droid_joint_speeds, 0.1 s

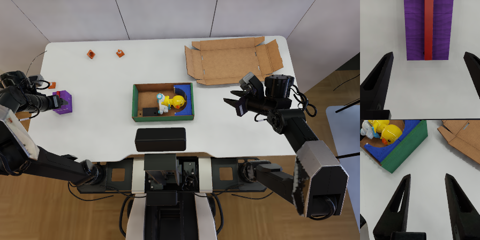R joints 3 75 -45 17 36 -23, 251 -219 171, 52 60 -60, 68 -72 -13, 41. L joints 30 95 -58 34 -7 18, 263 462 80, 34 6 -94, 18 -98 0, 83. Camera -48 -36 820, 31 0 -95, -1 -100 0

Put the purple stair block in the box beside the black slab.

[0.05, 0.04, -0.07, 0.04, -0.05, 0.00, 0.59, -0.01, 0.04, 0.09, -0.09, 0.00, -0.01, 0.13]
